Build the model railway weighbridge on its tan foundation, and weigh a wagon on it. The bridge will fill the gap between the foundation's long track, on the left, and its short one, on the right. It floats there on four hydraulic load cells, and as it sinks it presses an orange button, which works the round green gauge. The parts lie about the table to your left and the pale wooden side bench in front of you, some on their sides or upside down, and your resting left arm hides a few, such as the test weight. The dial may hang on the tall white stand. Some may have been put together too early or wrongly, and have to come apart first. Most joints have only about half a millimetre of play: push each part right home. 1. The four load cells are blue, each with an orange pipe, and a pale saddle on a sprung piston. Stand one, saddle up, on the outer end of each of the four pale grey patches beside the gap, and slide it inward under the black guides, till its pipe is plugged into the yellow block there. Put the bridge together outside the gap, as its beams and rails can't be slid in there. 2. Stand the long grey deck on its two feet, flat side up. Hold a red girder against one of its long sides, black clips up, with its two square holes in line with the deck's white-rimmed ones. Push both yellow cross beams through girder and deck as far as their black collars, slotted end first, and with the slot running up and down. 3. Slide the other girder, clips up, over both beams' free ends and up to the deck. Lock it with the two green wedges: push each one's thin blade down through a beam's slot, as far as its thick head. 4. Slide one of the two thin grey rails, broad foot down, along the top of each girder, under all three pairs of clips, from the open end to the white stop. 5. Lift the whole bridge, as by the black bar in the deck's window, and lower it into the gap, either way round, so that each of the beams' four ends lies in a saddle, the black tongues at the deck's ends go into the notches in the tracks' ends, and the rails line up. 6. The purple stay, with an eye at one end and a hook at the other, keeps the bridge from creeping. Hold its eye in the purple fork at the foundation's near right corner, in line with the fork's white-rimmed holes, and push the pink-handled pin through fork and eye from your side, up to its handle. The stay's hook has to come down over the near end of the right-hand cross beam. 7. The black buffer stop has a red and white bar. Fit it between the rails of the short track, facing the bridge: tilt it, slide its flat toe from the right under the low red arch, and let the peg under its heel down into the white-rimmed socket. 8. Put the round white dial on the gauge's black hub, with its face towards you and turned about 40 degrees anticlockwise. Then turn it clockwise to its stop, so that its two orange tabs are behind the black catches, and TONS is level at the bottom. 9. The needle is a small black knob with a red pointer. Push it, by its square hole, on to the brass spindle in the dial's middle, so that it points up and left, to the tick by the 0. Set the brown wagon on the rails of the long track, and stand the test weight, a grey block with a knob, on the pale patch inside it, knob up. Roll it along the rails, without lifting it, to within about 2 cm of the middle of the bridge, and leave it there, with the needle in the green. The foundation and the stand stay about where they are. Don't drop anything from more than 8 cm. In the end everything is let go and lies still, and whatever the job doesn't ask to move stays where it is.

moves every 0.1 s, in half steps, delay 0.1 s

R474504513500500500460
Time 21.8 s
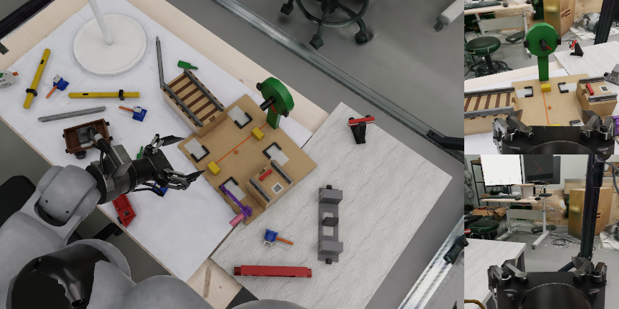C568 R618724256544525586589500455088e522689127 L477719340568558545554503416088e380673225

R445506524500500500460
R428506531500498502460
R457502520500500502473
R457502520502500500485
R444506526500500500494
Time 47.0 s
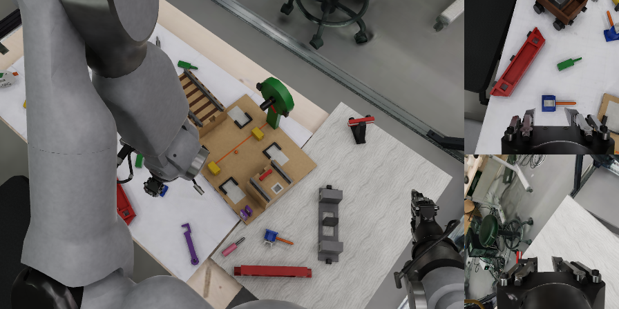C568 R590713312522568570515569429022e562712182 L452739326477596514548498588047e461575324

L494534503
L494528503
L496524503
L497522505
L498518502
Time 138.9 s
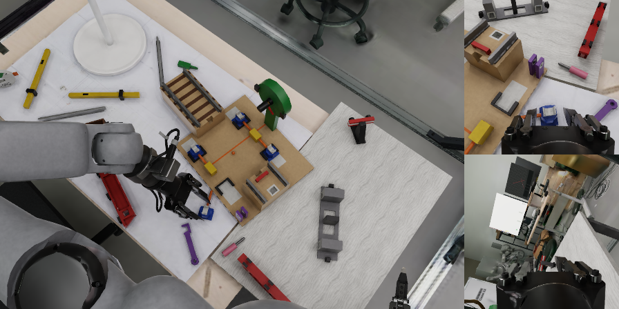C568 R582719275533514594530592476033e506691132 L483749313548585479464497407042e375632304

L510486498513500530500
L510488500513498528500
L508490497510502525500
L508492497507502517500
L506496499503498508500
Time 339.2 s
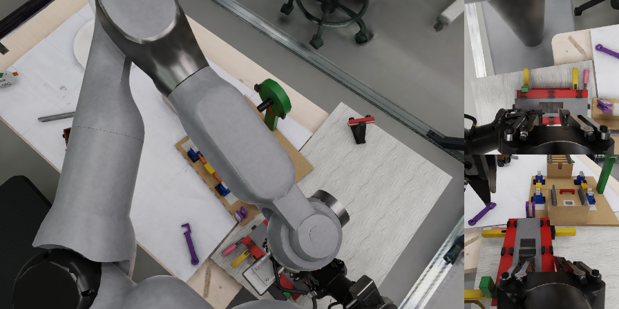C568 R531745286451562561576497564030e550708155 L522716275500600502434498575024e465607341

L510494606514498489500e431462498
L504486652522496486500e395450493
L488474683526494485500e369450484
L468466692526494485500e349456473
L443462690524494488500e337472461
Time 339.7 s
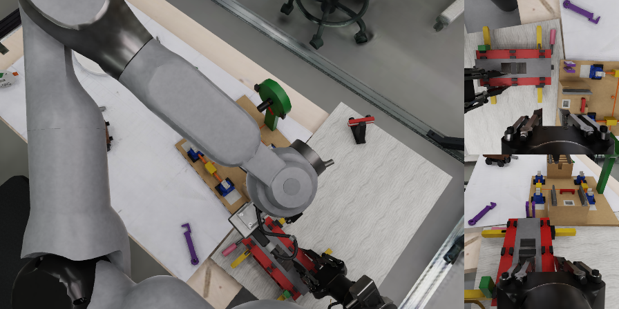C568 R531745286451562561576497564030e550708155 L522712309511598519433493574024e443599339

L423464667519494491500e335496451
L414474638513496492500e341520446
L412488604509498492500e356542443
L418504569503500493500e377558446
L435516537497502496500e401568454
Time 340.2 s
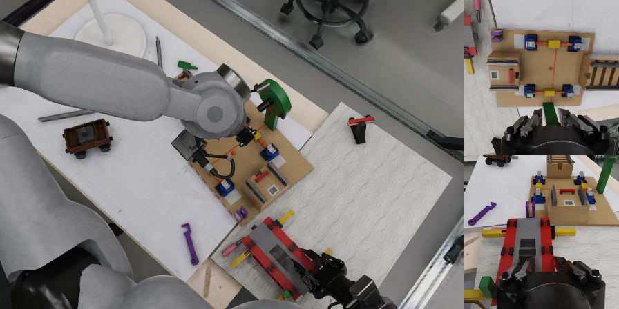C568 R531745286451562561576497564030e550708155 L502706345518593532432488573024e404602327

L452522516495504497500e429566465
L470520505495504495500e449554472
L486512500e471534485
L496504501e491514495
hold
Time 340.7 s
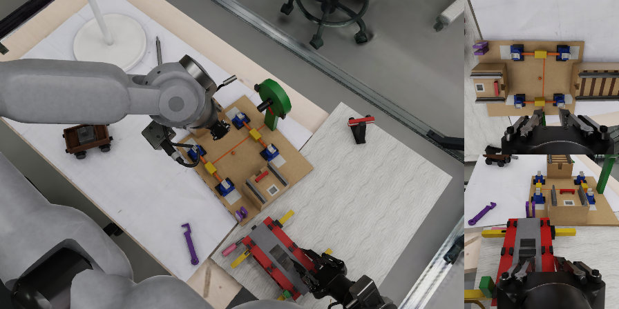C568 R531745286451562561576497564030e550708155 L493710348521593529434492575024e389614319

hold
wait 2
L499502504e502498502
L499508516500498500500e505494503
L499516533498492498500e511488506
L499524551497488496500e516482509
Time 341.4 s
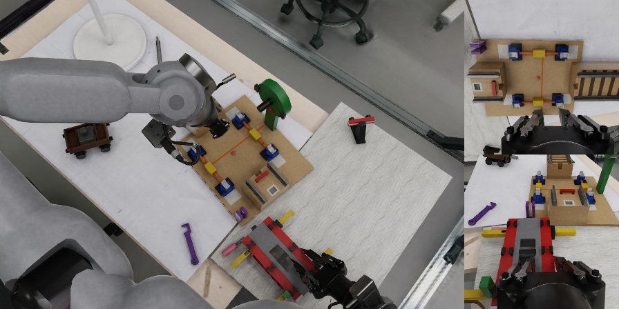C568 R531745286451562561576497564030e550708155 L493712350521593529433492574024e390614320

L494532570499486494500e520478511
L488540585501486494500e525474514
L481546601501486496500e532474519
L475548616503488495500e539474524
L469546629509490494500e545474525
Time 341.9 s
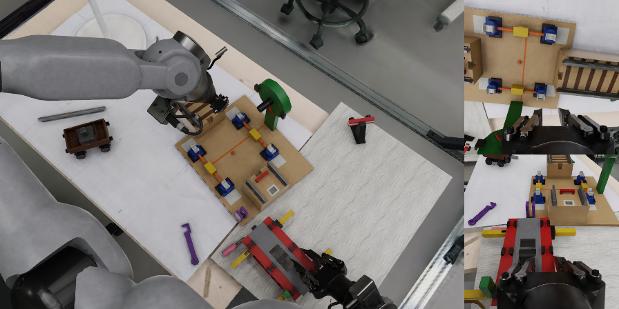C568 R531745286451562561576497564030e550708155 L493720370525592531426497567024e396608324

L460546637511494496500e551476528
L457544639514502500500e558480531
L455538640516510501500e563486534
L455532629517518503500e567492533
L455528619515526508500e571498535
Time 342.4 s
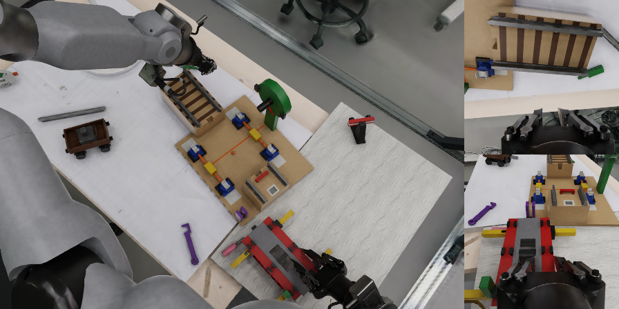C568 R531745286451562561576497564030e550708155 L486730404531586540428493569024e410603331

L461526602514534510500e575506534
L464524585511540514500e575512534
L466526565507544519500e574520532
L471524545503548520500e574526530
L470526525498550525500e573530526
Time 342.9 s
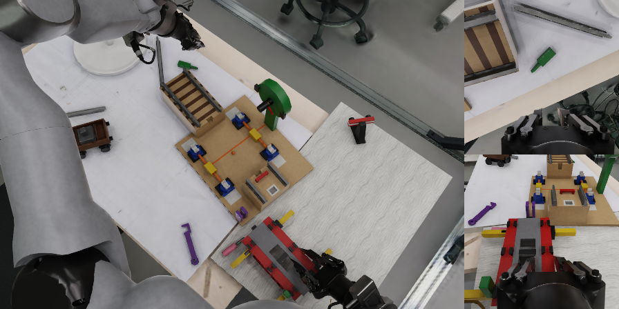C568 R531745286451562561576497564030e550708155 L478736424537586535460481590024e428606339

L466528512495550527500e569536523
L467526499491550528500e564540519
L460524493489546530500e560540516
L462520490489542530500e553538511
L463516488489538528500e546536508
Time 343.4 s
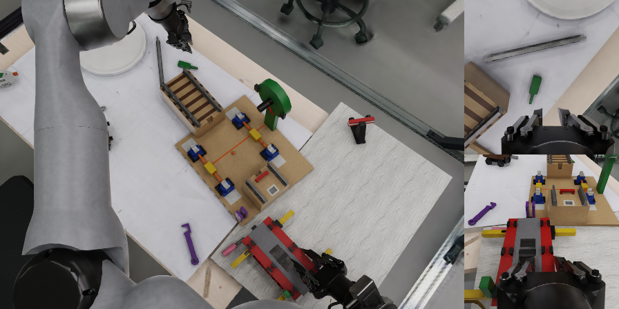C568 R531745286451562561576497564030e550708155 L469743422525596512508486599024e444614344

L468510489490532524500e539532505
L470506491492524522500e531526505
L479504494495518517500e521520503
L489502498495510509500e513514502
Le506508501
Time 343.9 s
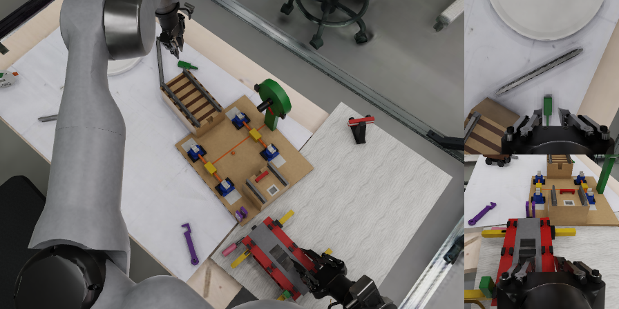C568 R531745286451562561576497564030e550708155 L461744419508600499532498595024e452620346

hold
L504502499
L504502497
L504502497
hold
hold
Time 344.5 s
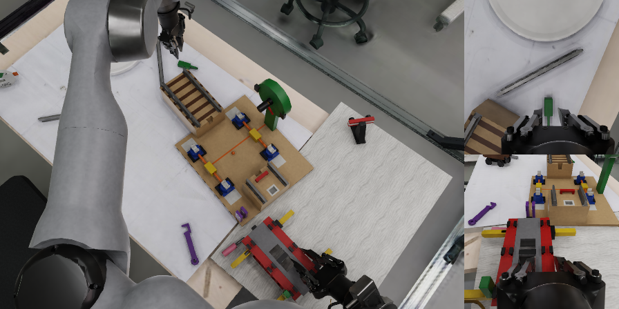C568 R531745286451562561576497564030e550708155 L461744420507600499533499594024e453622346

L502518498
L503532495
L503530495
L506524499
L507520503
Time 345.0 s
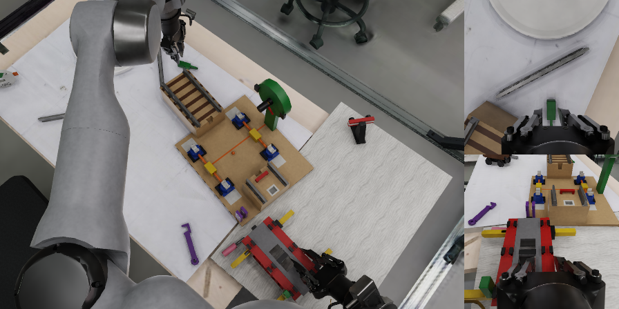C568 R531745286451562561576497564030e550708155 L461749419507600498533499594024e454625346

L504520501
L502512502
L504510501
L505510503
L504512501
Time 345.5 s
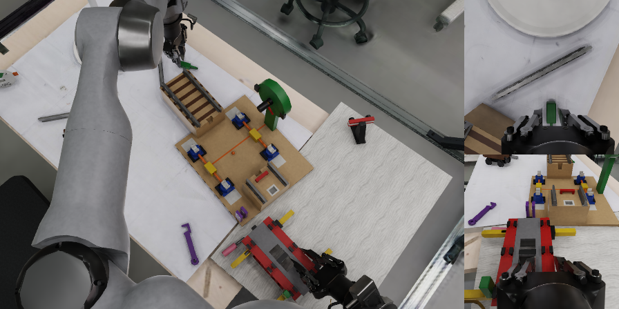C568 R531745286451562561576497564030e550708155 L461753419507600498533499594024e454629346

L504512501
L504510501
L504506501
L502502502
L504500501502500500476
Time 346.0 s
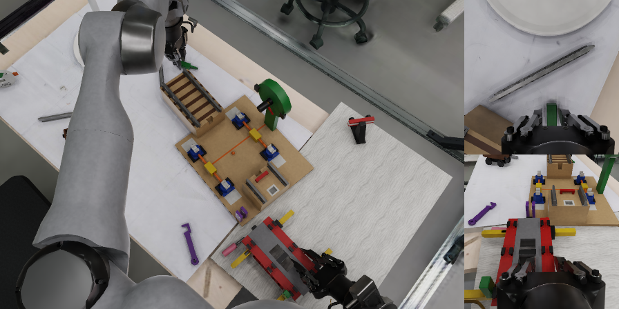C568 R531745286451562561576497564030e550708155 L461756418507600498533499594024e455631346

L504500501502500500476
L500498500500500500486
L496498503500500500486
L498500502500500500486
hold
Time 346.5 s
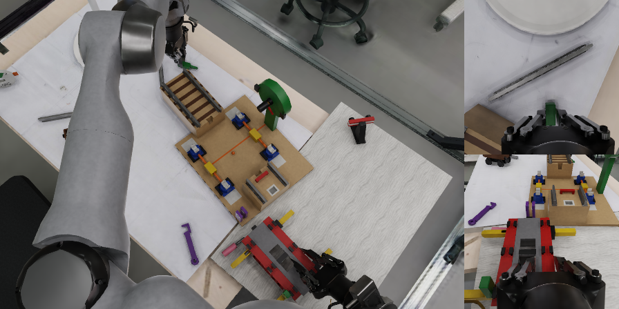C568 R531745286451562561576497564030e550708155 L462756419507600499533499594015e455630346

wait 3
L500472500
L500442500
L499426504
L498428500
L494426491500494500490
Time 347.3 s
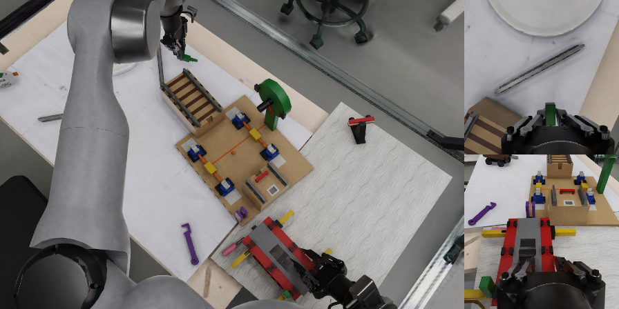C568 R531745286451562561576497564030e550708155 L462745419508600499534499594015e453621346

L493422485500488500490
L491440469500476500490
L490460455500466502490
L489476445498464500490
L491480445498464500490
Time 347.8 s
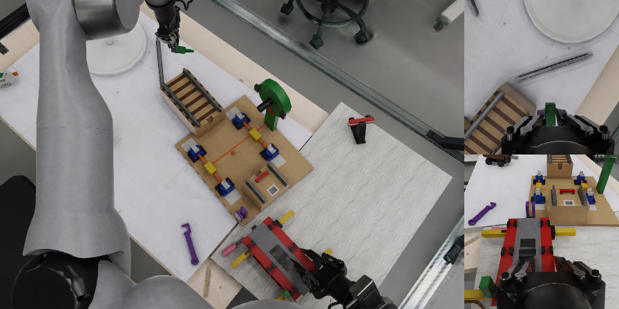C568 R531745286451562561576497564030e550708155 L461730412507600501514498599015e449602341

L487486445498464500490
L489488445498464500490
L487492445500464500490
L489494447500464500490
L489498445498464500490
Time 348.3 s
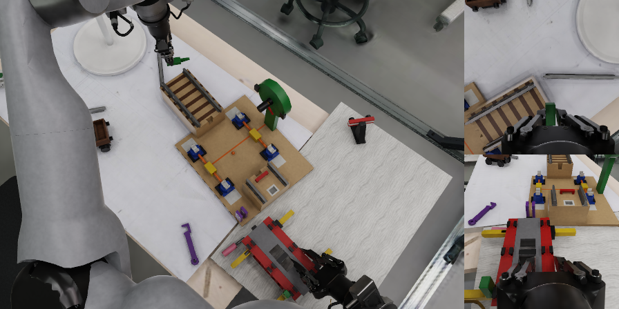C568 R531745286451562561576497564030e550708155 L459727400506600504480497598015e442590335

L489500445498464500490
L489500445498464498490
L489500445498464500490
L487500445498464500490
L489502445500464500490
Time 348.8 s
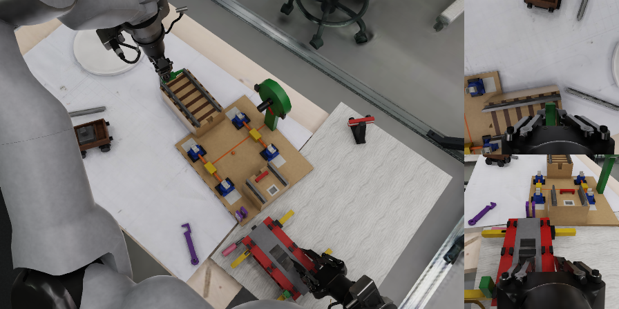C568 R531745286451562561576497564030e550708155 L457727388505600506448498585015e436583330

L487506445500464500490
L488508443498464500490e511476484
L487516445498464500490e523480490
L483522448498466502490
L485540446498466502490
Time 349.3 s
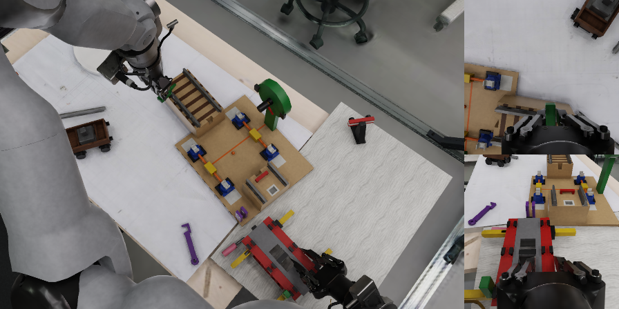C568 R531745286451562561576497564030e550708155 L456729376503600508422498562015e434578326

L489550449498466500490
L491538461496480501490
L495542470498486500490
L498552474500480500490
L492556465498480500490
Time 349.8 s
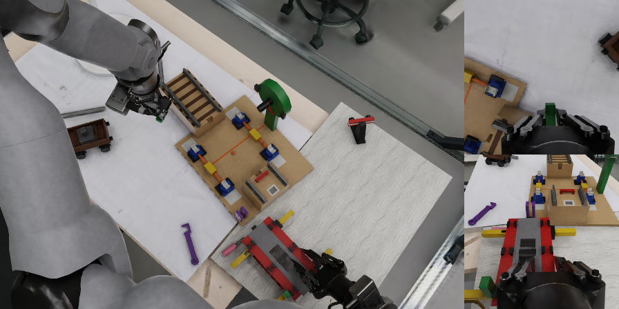C568 R531745286451562561576497564030e550708155 L454740367501600508409498542015e434581328

L496542474498488500490
L497534482498492500490e509522517
L498530490
L497526492500498500490
L497522496
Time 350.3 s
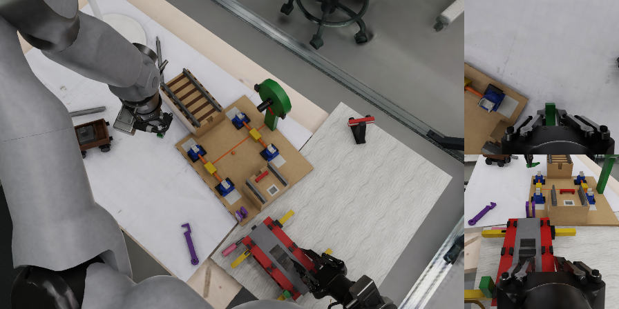C568 R531745286451562561576497564030e550708155 L453750363501600507406498533015e434588333

L497518496500496500490
L500514498
L500508500
L498508502
L498510502
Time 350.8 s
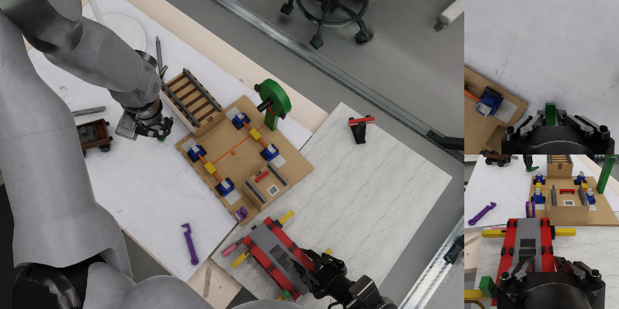C568 R531745286451562561576497564030e550708155 L453753362501600508405498532015e434591334

L500512500
L500510500
L498506502
hold
hold
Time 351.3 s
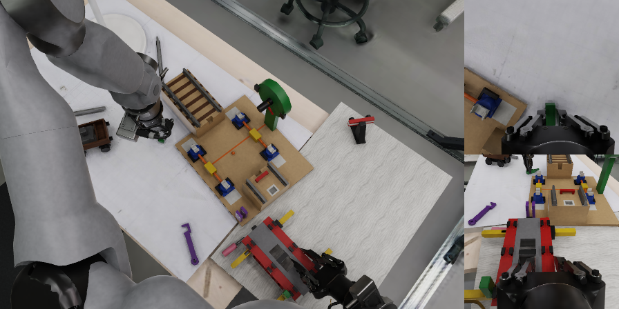C568 R531745286451562561576497564030e550708155 L453755362501600508405498531015e434593335

hold
hold
L500500500500500500514
L500500500500500500514
L500500500500500500511
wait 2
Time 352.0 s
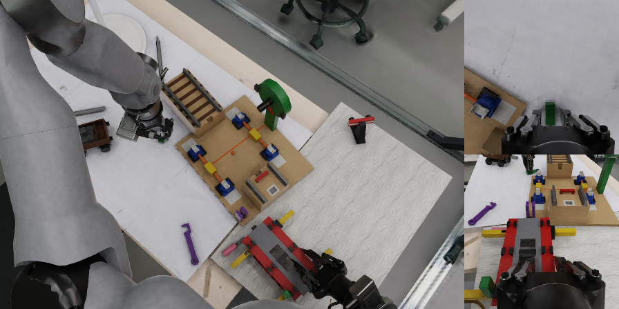C568 R531745286451562561576497564030e550708155 L453755362501600508405498531027e434593335

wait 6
L500498500515500495500
L500494500531500491500
L497494480531500489500
L497496480531500489500
L495498483531498489500
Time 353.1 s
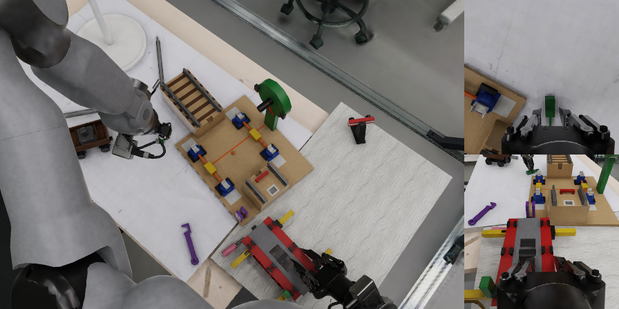C568 R531745286451562561576497564030e550708155 L454754365508595530405498532027e429593334

L495498481531498489500
L492502479531498489500
L492504479531500489500
L492506479531500489500e357594470
L495506485531498489500e303618430
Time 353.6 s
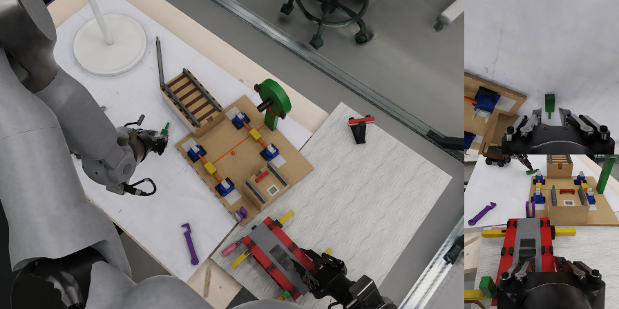C568 R531745286451562561576497564030e550708155 L453752364518579559405498532027e418605334

L499500494536494484500e318632409
L499498496536494484500e347638388
L491502493532494486500
L495502497534496486500
L491504497519496493500e428594366
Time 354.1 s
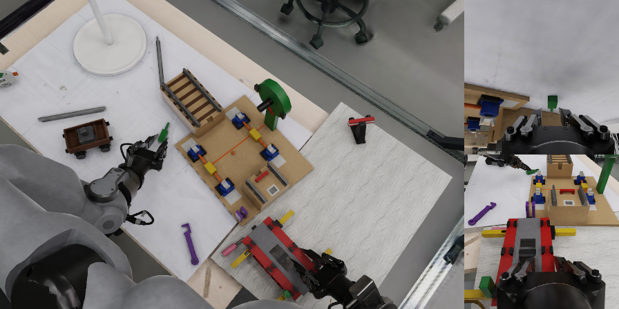C568 R531745286451562561576497564030e550708155 L454751363526553581405499531027e379635311

L489510496e457544412
L487496508
L501498504
hold
hold
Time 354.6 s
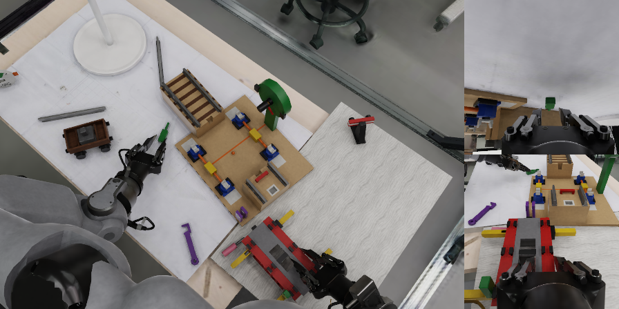C568 R531745286451562561576497564030e550708155 L453752363526548584404500529027e371647295

L500506500
L500510500500502500500
L498514498
L498514498e483528446
L500514498498502500500e481532436
L492508503
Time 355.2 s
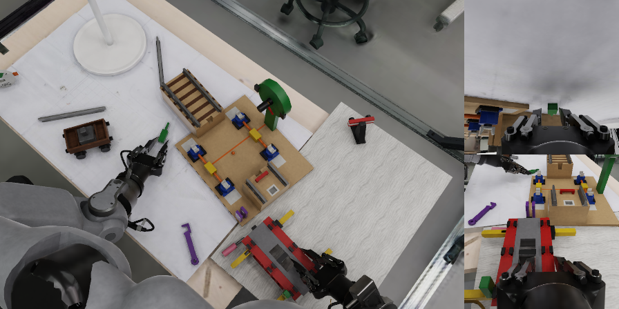C568 R531745286451562561576497564030e550708155 L454754362527549583405500531027e370650290

L497502505
Le498506490
L500500500500500500473e498506490
L500500500502500500473
L500500500500500500484
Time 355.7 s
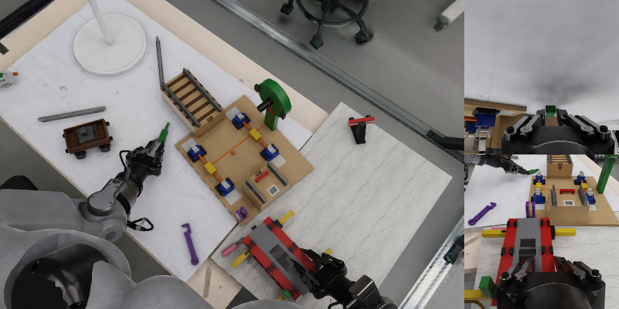C568 R531745286451562561576497564030e550708155 L453755363527548583405500531016e369652285

L498502500500500500486
L500500500500500500486
L500500500500500500486
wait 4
L500472498
L500442498
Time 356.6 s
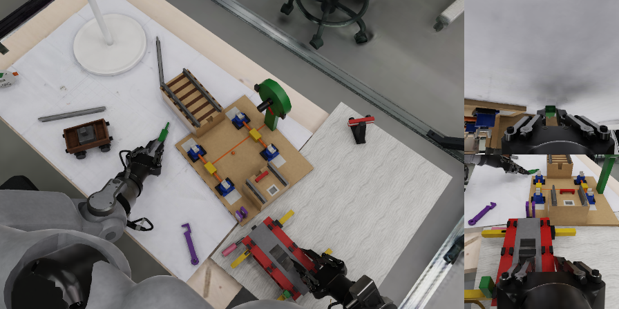C568 R531745286451562561576497564030e550708155 L453754363527549583405499531015e368651285

L508416501496500503490e490432504
L510408498493496507490e484434478
L512394500488492510490
L518388497482492513490
L530388497480490516490
